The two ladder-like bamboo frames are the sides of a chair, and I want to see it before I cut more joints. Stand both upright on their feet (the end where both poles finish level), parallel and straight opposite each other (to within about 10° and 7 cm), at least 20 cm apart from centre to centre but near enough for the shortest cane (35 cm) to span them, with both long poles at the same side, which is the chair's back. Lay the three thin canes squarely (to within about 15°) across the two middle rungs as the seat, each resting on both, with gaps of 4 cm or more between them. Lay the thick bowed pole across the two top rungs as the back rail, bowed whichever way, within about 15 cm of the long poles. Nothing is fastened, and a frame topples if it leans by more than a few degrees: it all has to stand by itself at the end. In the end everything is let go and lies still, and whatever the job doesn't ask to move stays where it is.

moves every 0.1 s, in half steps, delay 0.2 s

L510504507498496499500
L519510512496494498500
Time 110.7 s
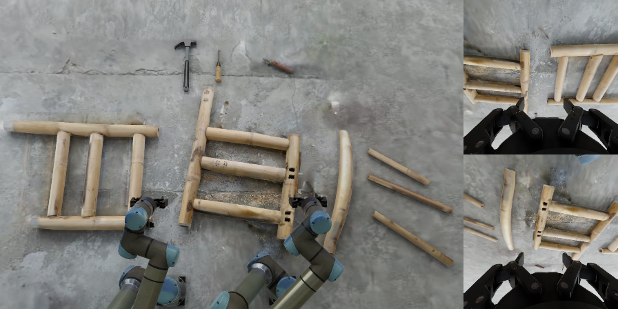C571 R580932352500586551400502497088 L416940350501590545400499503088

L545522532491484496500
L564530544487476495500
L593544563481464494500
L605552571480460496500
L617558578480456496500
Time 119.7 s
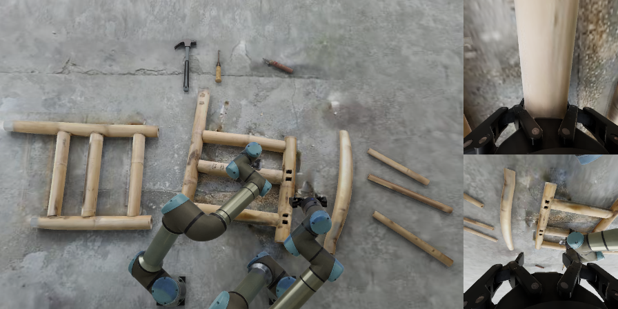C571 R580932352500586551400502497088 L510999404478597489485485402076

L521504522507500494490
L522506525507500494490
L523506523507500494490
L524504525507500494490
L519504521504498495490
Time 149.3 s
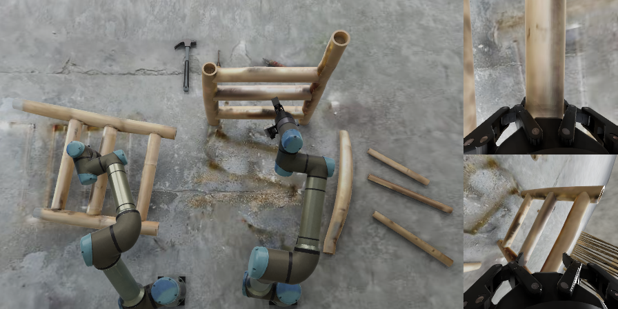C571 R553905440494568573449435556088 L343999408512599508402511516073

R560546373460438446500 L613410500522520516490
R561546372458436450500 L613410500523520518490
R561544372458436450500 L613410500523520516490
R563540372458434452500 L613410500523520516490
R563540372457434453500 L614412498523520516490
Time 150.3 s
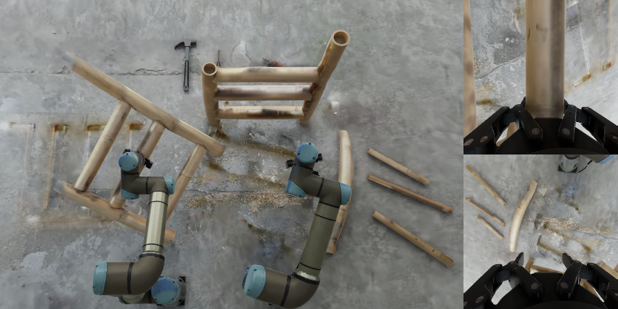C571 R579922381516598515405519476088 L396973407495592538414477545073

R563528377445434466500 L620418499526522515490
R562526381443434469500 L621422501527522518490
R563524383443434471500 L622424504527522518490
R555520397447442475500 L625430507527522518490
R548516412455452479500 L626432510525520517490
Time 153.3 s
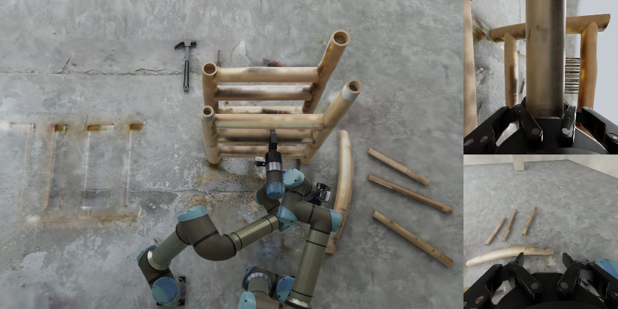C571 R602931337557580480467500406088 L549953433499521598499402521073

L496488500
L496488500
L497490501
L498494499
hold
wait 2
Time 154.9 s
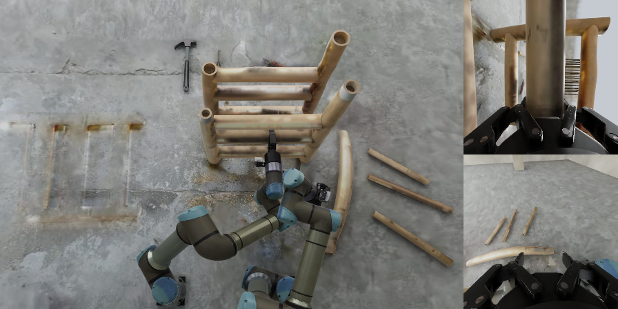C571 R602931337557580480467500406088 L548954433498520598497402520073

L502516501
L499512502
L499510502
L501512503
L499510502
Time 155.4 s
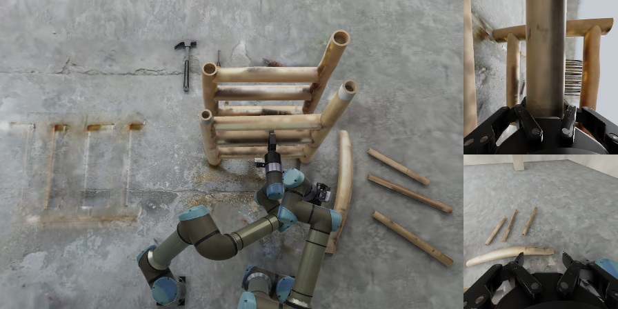C571 R602931337557580480467500406088 L548956433498520598497402520073

L499510502
L499510502
L499510502
L499510502
L499510502
L500506500500500500515
L503502499500500500515
L503502499500500500515
L502506501499502502509
L502510501
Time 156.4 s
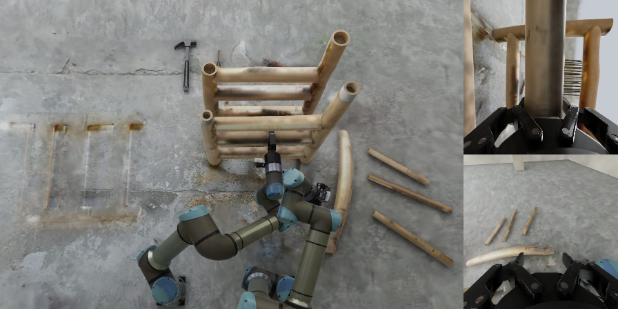C571 R602931337557580480467500406088 L548956433498520598496402520084

L502510501
L501506492
L501500483
L502492460
L503488442
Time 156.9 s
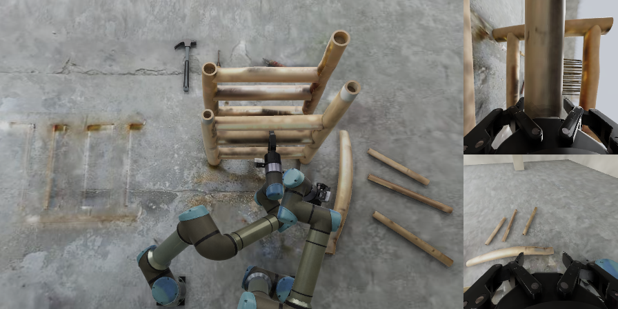C571 R602931337557580480467500406088 L548956432498520598497402520088

L502484414
L501480396
L483480393498498495500
L464484400493498491500
L426496423486494481500
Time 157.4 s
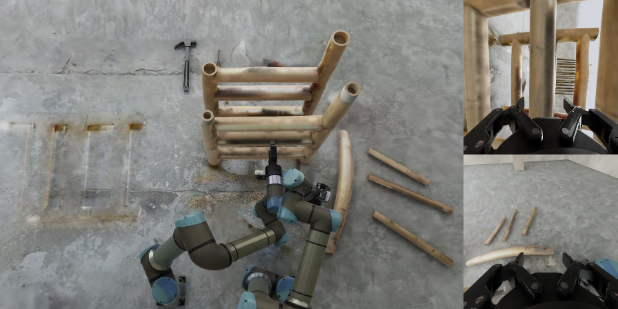C571 R602931337557580480467500406088 L548952415498520598496402520088

L400504438482494475500
L370516462477490466500
L356520471474488465500
R508504508501502503500 L346522478473484462500
R514510517502502505500 L348522474473482462500
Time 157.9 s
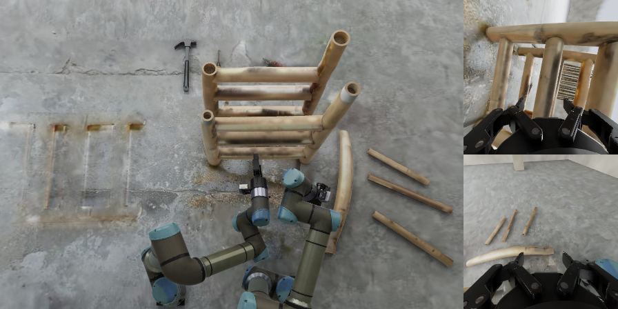C571 R602931337557580480467500406088 L527952400498533594477408531088

R534524543505504509500 L348524479471480461500
R547534559508506512500 L348524483470480463500
R569548584510508517500 L346524493468478463500
R579556596510510522500 L348524500467476464500
R590564606510508522500 L348524516465474464500
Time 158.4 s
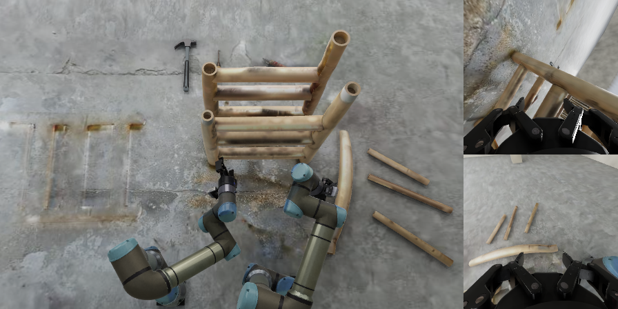C571 R609936345551584481464501407088 L492957395497554584446429544088

R591564604510508522500 L352522526465474465500
R593566603509508519500 L355518540465476464500
R593566603510508517500 L358520544467476466500
R594568601507508514500 L375520543471480470500
R595568599506506511500 L393518537474482474500
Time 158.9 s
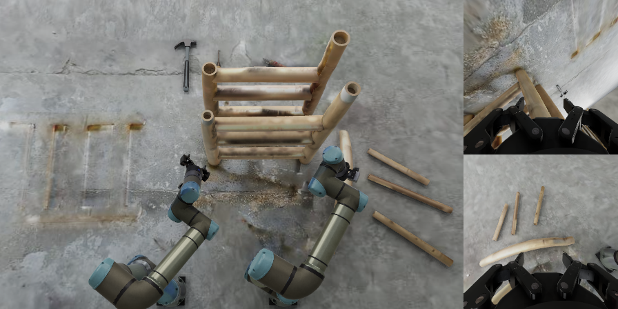C571 R629951369535592485457502410088 L457962401501575566420461546088

R596572597503506508500 L428512526484488482500
R596572595502506505500 L452508516488492486500
R599574594500506504500 L482504507496498494500
R600574592498506504500 L492504503
R599576590494506498500 L502504501
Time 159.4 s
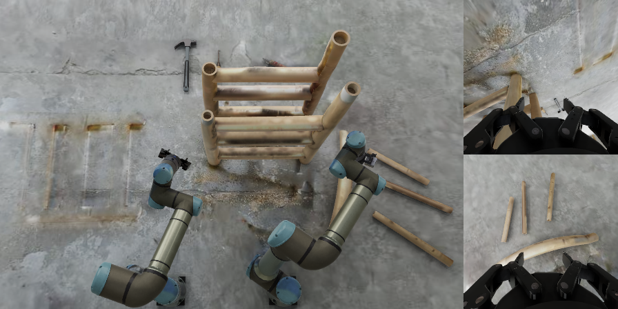C571 R651967391528595487453501412088 L438964407507584554410482540088

R597576589492506494500 L503504499
R597580589488506488500 L502504501
R594582590487506484500
R588586590485504474500
R584588588481502468500
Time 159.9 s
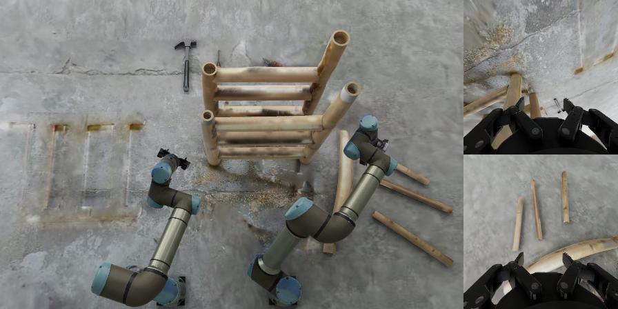C571 R674985412531593480449499414088 L437964407508584554410482541088

R580594577480500465500
R578596566480500465500
R566588543484498471500
R558578531488498477500
R539554515493500486500
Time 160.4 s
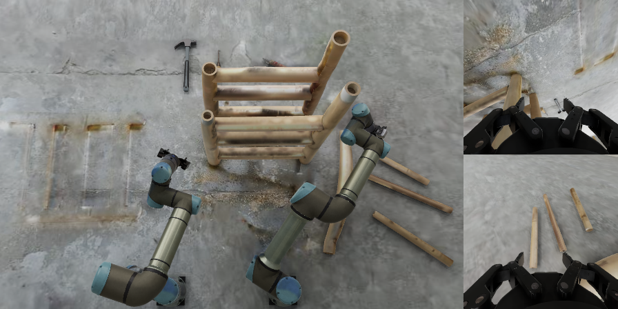C571 R693999430552579467447499415088 L437965407508584554410482541088

R526538511495500491500
R509516504
R504508502
hold
hold
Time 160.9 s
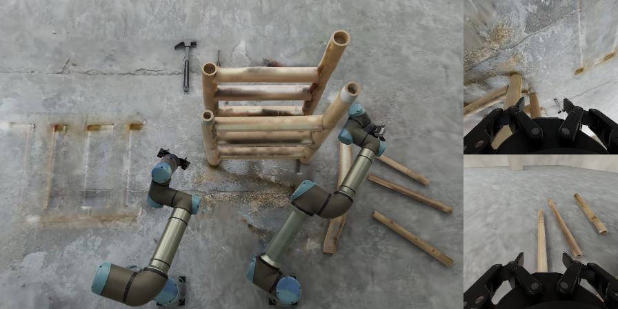C571 R700999433559572463448500415088 L437965407508584554410482541088

R506508496499500497477
R512518492498500495477
R528544479494500489478
R541564470489500485493
R553578462486498481500
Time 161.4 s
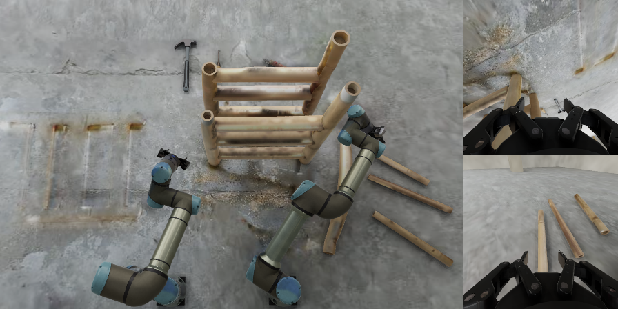C571 R701999433561570463448500415069 L437965407508584554410482541088

R558578461487498479500
R553564466490500483500
R544552473492500488500
R527530483496500494500
R517518490
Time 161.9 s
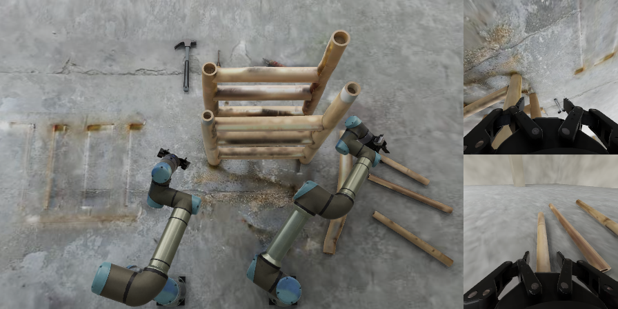C571 R713999425571557458449500414065 L437965407508584554410482541088

R507508494
R503504497
hold
hold
hold
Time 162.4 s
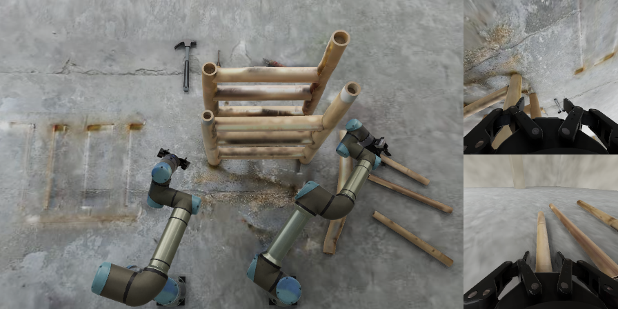C571 R716999423572555457449500414065 L437965407508584554410482541088

R500498500498500499460
R500498500498500499460
R500498500501500498460
R500504500500500500460
R500502500500500500468
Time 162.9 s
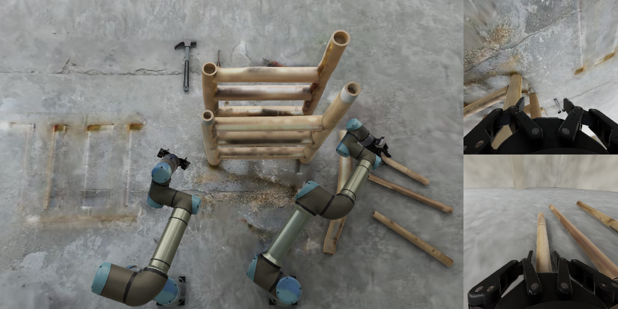C571 R716999423572554457449500414041 L437965407508584554410482541088

R500502500499500502468
R500502500500500500468
hold
R500494500
R500488500
R501468498
R501448498499500497490
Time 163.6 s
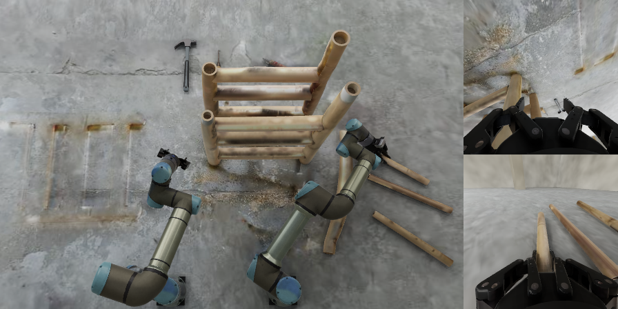C571 R716999423572555457449500414033 L437965407508584554410482541088

R495428487497502503490
R489418476494504508490
R473412456495508522490
R465412439494510530490
R446418416493518538490
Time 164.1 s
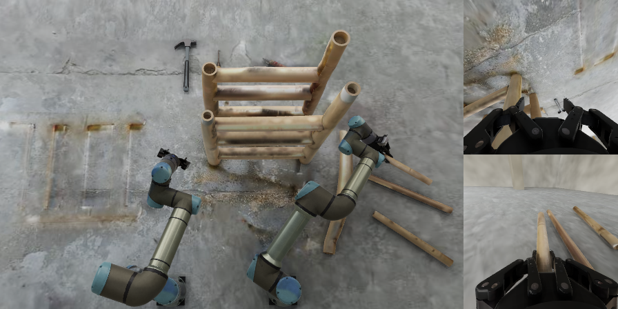C571 R714999420569556454448495415033 L437965407508584554410482541088

R436422405491524542490
R425430396492534540490
R420430397491540535490
R416436401494548525490
R414440407494554519490
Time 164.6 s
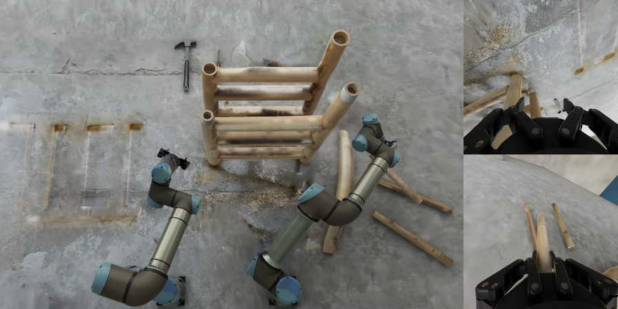C571 R700999400539570440438472427033 L437965407508584554410482541088

R413446418495558511490
R415450423496560505490
R421454436496562500490
R423454441494562498490
R429458452495562496490
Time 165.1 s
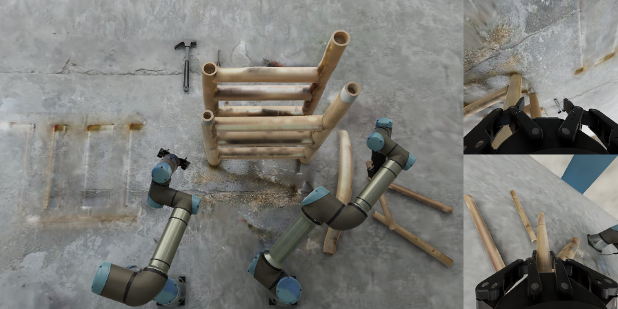C571 R680995380501570428416461462033 L437965407508584554410482541088

R430460455493562495490
R436458462493564495490
R436458466491562496490
R440456472491562496490
R441456475490562498490
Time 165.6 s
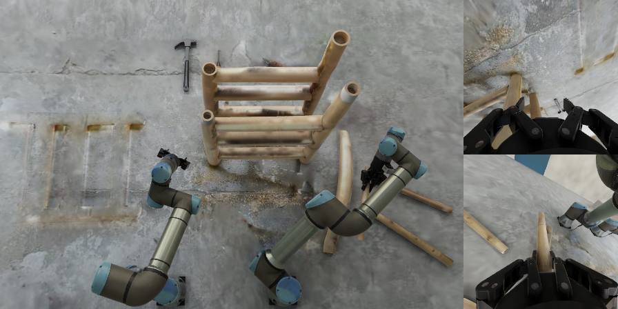C571 R663986370467567433408463509033 L437965407508584554410482541088

R445454477490564498490
R444454478489562500490
R447452482489562500490
R448452484489562500490
R452452486488562502490
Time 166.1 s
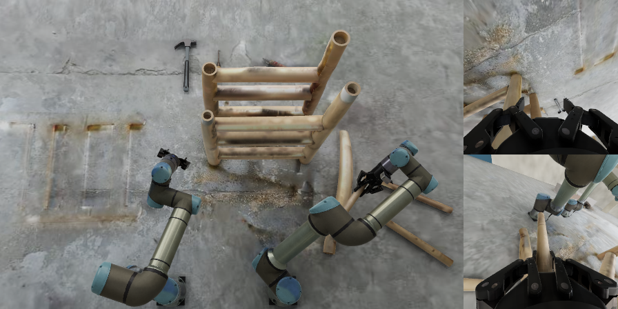C571 R650977364438562452424467556033 L437965407508584554410482541088

R452452486490562502490
R453452489490562502490
R455452489490562502490
R456452492490562504490
R456452490490562504490
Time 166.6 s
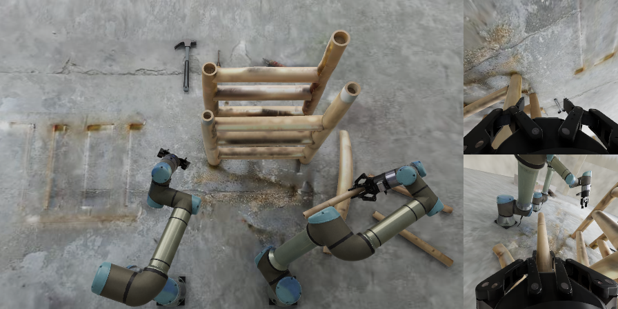C571 R638966362421558483461472588033 L437965407508584554410482541088

R456450492490562504490
R456452490490562504490
R457450493489562506490
R458452491487562505490
R458450491487560505490
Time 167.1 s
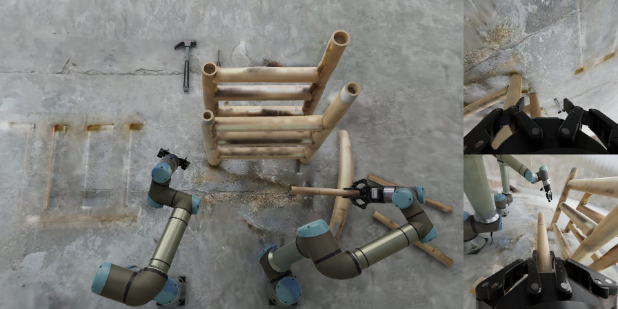C571 R628956360419555519510480598033 L437965407508584554410482541088

R458452491489560506490
R460450492490560509490
R460452492490562509490
R463454491490560509490
R466458492492556508490
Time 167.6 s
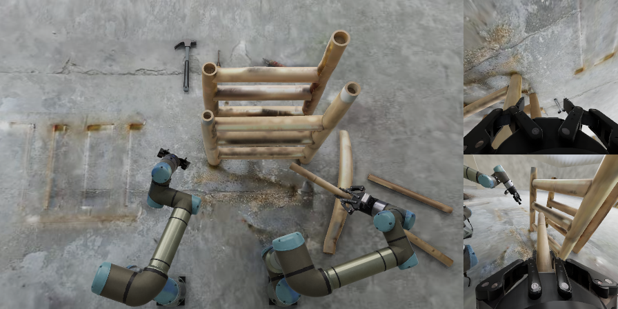C571 R619945358433554551556491582033 L437965407508584554410482541088

R475464494495546507490
R478470495495538507490
R486480496496526505490
R491486496498518504490
R496494498500506500490
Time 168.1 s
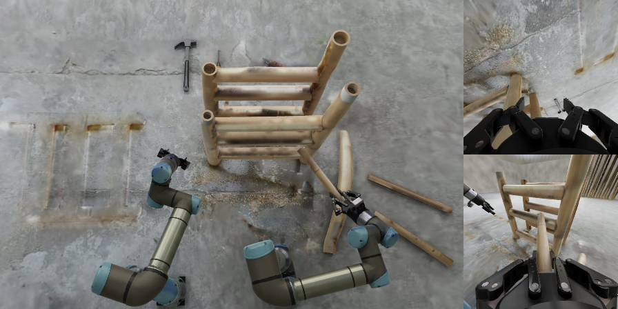C571 R612937357454555570583499555033 L437965407508584554410482541088

hold
hold
hold
hold
hold
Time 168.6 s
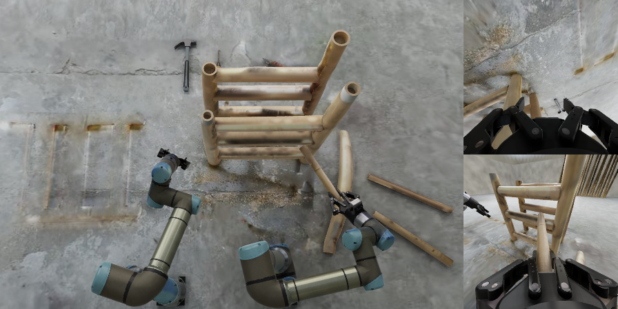C571 R611936356457555572586500551033 L437965407508584554410482541088

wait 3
R490500504502504501490
R479502508502506501490
R449506522504514502490
R428508532506518502490
R406508547507524503490
R403508554507526503490
R408508563507526505490
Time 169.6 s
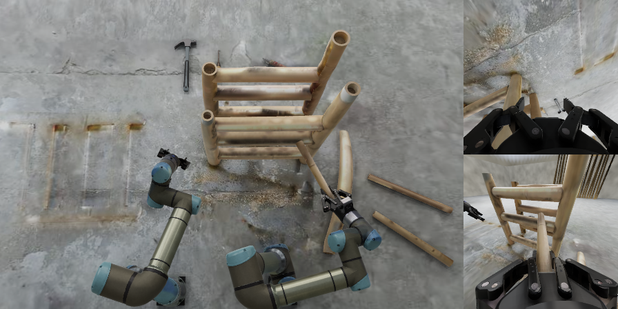C571 R602937361464552577590500543033 L437965407508584554410482541088

R415508566505526504490
R427506573504524502490
R453504550502516501490
R456504557504516502490
R455504574504520502490
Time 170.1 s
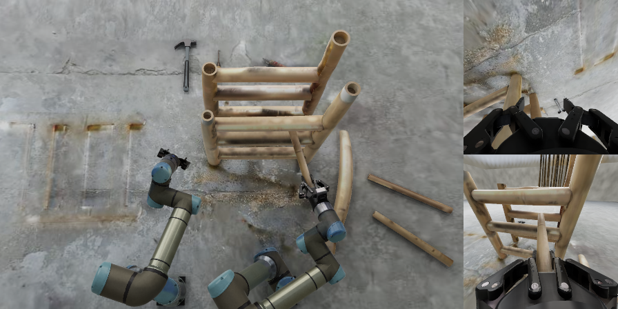C571 R583938375479548585597500524033 L437965407508584554410482541088

R440506605506526502490
R454504613506524502490
R461500618506522502490
R477498621504516502490
R483498621504512502490
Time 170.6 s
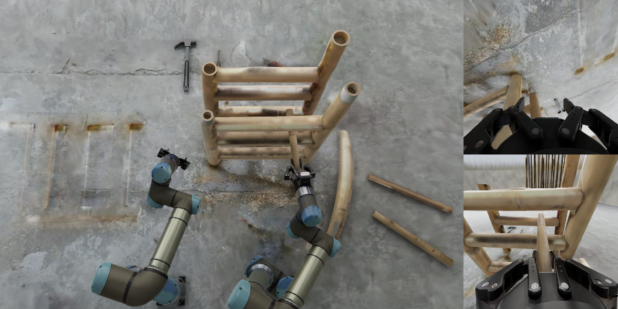C571 R573939396493545589600500508033 L437965407508584554410482541088

R493498619
R494498617
R498500601
R499504589
R500512561498500499490
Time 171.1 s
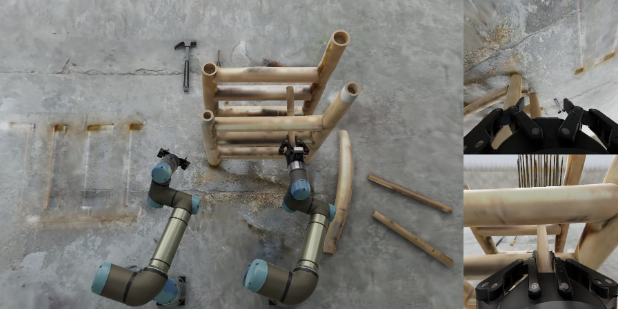C571 R570938423499543590600501501033 L437965407508584554410482541088

R499516543494500498490
R499518517494500499490
R501518509494500499490
R500514500
R500510500
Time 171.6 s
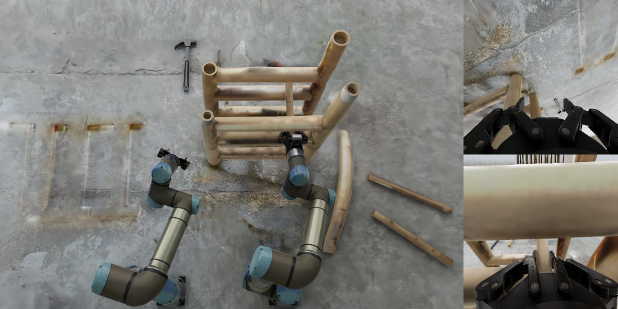C571 R570941434499546589600500501033 L437965407508584554410482541088

hold
hold
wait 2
R500500500500500500533
R500500500500500500533
R500500500500500500533
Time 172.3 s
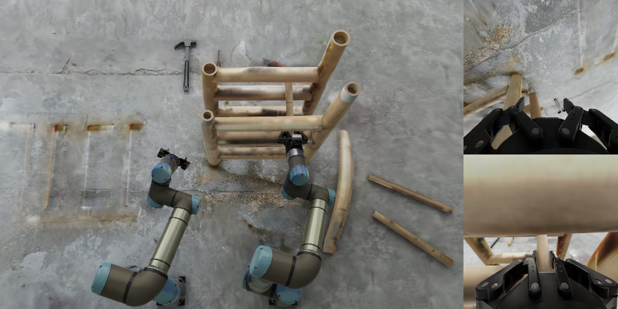C571 R570943434499547588600500501033 L437965407508584554410482541088

R500500500500500500526
R499498491500500500513
R501496483
R501490457
R501484437
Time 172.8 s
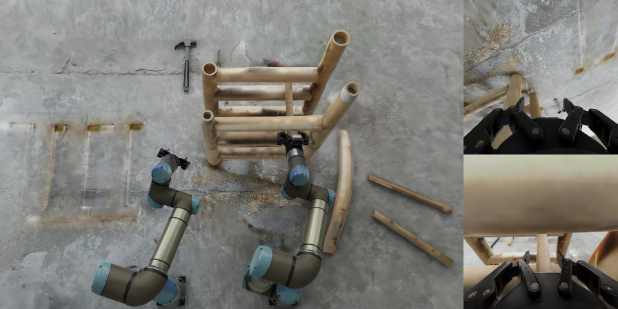C571 R570943434499547588600500501065 L437965407508584554410482541088

R499472404
R500464387
R507462375
R514466375498502499500
R537494392489504500500
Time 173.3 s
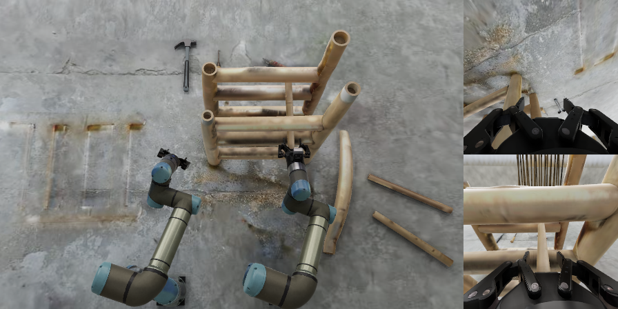C571 R570938415499547588600500501065 L437965407508584554410482541088

R555518406485508500500
R586556430476510501500
R602576443474512500500
R615592453470512500500
R615594453470512500500
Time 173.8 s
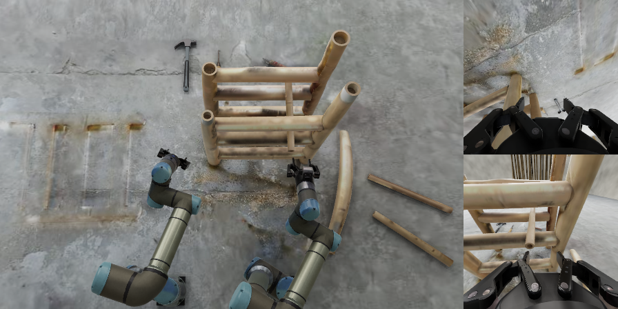C571 R582941393504557582600500496065 L437965407508584554410482541088

R618596452469512502500
R618598452470510505500
R617596450470510505500
R618594448470508505500
R619592446472508505500
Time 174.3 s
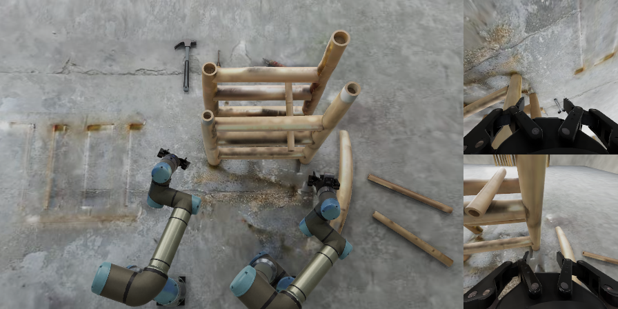C571 R609963382509575565599499487065 L437965407508584554410482541088

R617592445472508505500
R613592448473506506500
R611592449473506506500
R595598466480504507500
R578604479483504504500
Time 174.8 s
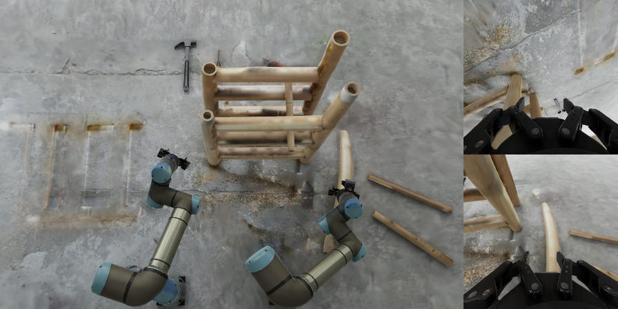C571 R635985370509588546598500481065 L437965407508584554410482541088

R550598504490502502500
R533588514493502501500
R514562519
R507542514
R501518507
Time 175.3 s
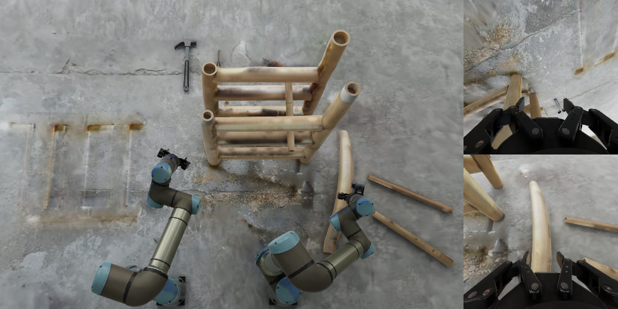C571 R649999368508593536598500479065 L437965407508584554410482541088

R499510502
hold
hold
hold
hold
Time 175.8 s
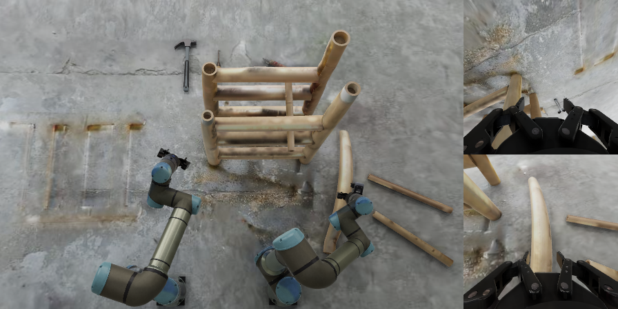C571 R650999369508593536598500479065 L437965407508584554410482541088

R502510505500500500523
R502520510500498500523
R504548521500498500522
R506568531500498500510
R508588538
R508592538
